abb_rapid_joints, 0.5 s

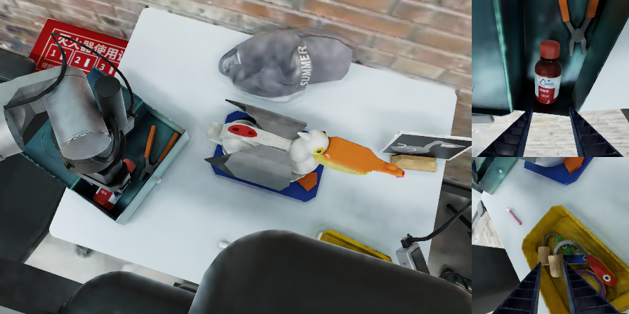R joints 20 -52 6 -111 -96 62 -135, 172 -195 50, 14 76 -64, 62 -57 -54, 33. L joints -19 76 -32 -124 72 91 51, 191 329 91, -19 6 -98, -15 -99 -3, 54. Camera 128 35 872, 25 8 -97, 29 -96 0
T_ROB_R: MoveAbsJ [19.8,-52.4,5.8,-111.5,-96.3,62.0,-134.6], vmax, fine, tool0;
T_ROB_R: g_MoveTo 32.9;
T_ROB_L: MoveAbsJ [-19.1,75.5,-32.1,-123.5,71.5,91.3,50.9], vmax, fine, tool0;
T_ROB_L: g_MoveTo 54.2;

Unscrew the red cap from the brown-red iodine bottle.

T_ROB_R: MoveAbsJ [23.0,-55.2,1.4,-113.8,-99.8,63.6,-134.8], vmax, fine, tool0;
T_ROB_R: g_MoveTo 33.7;
T_ROB_L: MoveAbsJ [-20.7,77.5,-37.3,-126.1,67.8,90.2,51.1], vmax, fine, tool0;
T_ROB_L: g_MoveTo 55.5;
